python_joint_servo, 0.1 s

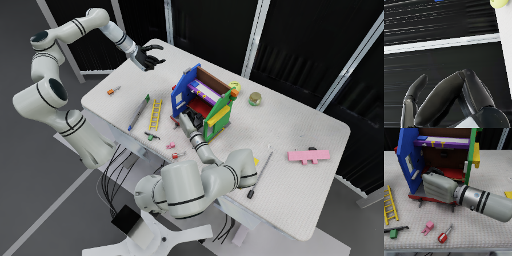R joints 54 -112 3 -60 -98 58 -97, 429 15 70, 86 -5 -51, 3 100 -5, 25, tips -16 97 109, -32 119 134, -29 87 77, -41 86 60, -60 81 54. L joints -37 -72 -78 -61 -103 68 60, 518 271 235, 87 -49 7, 12 7 -99, 69, tips 22 82 126, 43 139 142, 36 84 80, 48 85 63, 64 81 53. Camera -136 -338 976, 46 31 -83, 57 -82 0
right.servo_j([0.934, -1.950, 0.058, -1.048, -1.707, 1.008, -1.685])
right.gripper.move(0.025)
right.move_thumb(-0.016, 0.097, 0.109)
right.move_index(-0.032, 0.119, 0.134)
right.move_middle(-0.029, 0.087, 0.077)
right.move_ring(-0.041, 0.086, 0.060)
right.move_little(-0.060, 0.081, 0.054)
left.servo_j([-0.638, -1.262, -1.361, -1.065, -1.799, 1.181, 1.052])
left.gripper.move(0.069)
left.move_thumb(0.022, 0.082, 0.126)
left.move_index(0.043, 0.139, 0.142)
left.move_middle(0.036, 0.084, 0.080)
left.move_ring(0.048, 0.085, 0.063)
left.move_little(0.064, 0.081, 0.053)

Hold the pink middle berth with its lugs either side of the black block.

right.servo_j([0.920, -1.851, 0.098, -1.261, -1.654, 0.977, -1.794])
right.gripper.move(0.032)
right.move_index(-0.032, 0.119, 0.133)
left.gripper.move(0.075)
left.move_thumb(0.022, 0.082, 0.125)
left.move_index(0.043, 0.138, 0.142)
